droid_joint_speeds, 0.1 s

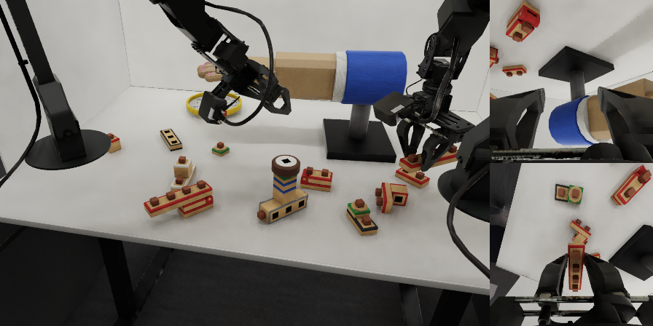R joints 7 -5 53 -1 42 -116, 230 -263 109, 1 0 -100, 82 57 1, 31. L joints -47 -5 51 87 2 95, 274 15 179, 51 -50 -71, 74 67 6, 55. Camera -451 -73 476, 84 17 -52, 20 -98 0

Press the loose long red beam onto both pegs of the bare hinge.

[0.00, 0.00, 0.00, 0.00, 0.00, 0.00, 1.00, -0.03, -0.30, 0.09, -1.25, 0.59, 0.73, 0.17]
